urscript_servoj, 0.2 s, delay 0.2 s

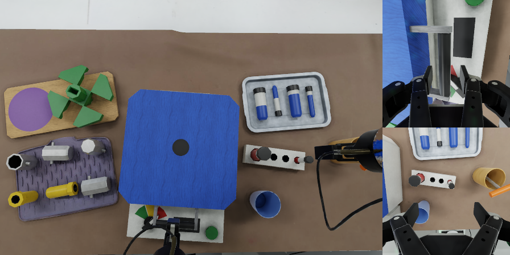R joints 51 -20 -35 -114 -14 97 19, 474 -332 307, 2 -5 -100, 2 -100 5, 88. L joints -31 -28 -30 -142 1 129 38, 283 40 193, 30 -2 -95, -95 7 -30, 42. Camera 444 9 851, 16 -2 -99, 0 -100 2
servoj([0.8908, -0.3418, -0.6117, -1.9819, -0.2528, 1.6992, 0.3381]) # right
rq_move(0) # right
servoj([-0.5325, -0.4859, -0.5202, -2.4708, 0.0244, 2.2453, 0.6624]) # left
rq_move(133) # left

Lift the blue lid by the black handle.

servoj([1.0362, -0.4514, -0.7161, -2.1202, -0.2943, 1.7543, 0.3767]) # right
servoj([-0.5325, -0.4859, -0.5188, -2.4708, 0.0244, 2.2453, 0.6624]) # left
rq_move(134) # left
